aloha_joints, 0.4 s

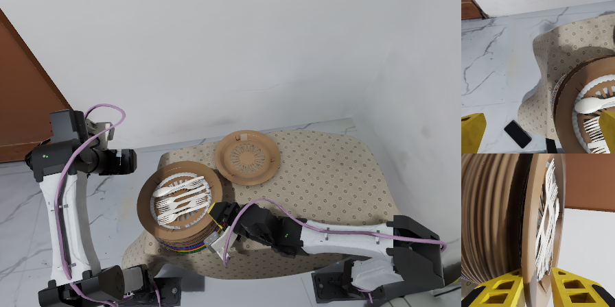R joints 71 83 48 11 11 -86, 174 95 196, 47 79 -40, 20 35 92, 20. L joints 14 77 99 -82 5 11, 278 362 317, 50 2 -87, 2 -100 -1, 94. Camera -118 43 943, 55 0 -83, -3 -100 -1
[0.238, 1.343, 1.720, -1.434, 0.096, 0.190, 1.00, 1.236, 1.454, 0.843, 0.189, 0.186, -1.493, 0.21]

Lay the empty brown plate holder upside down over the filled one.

[0.238, 1.343, 1.720, -1.434, 0.096, 0.190, 1.00, 1.257, 1.351, 0.745, 0.170, 0.203, -1.480, 0.32]
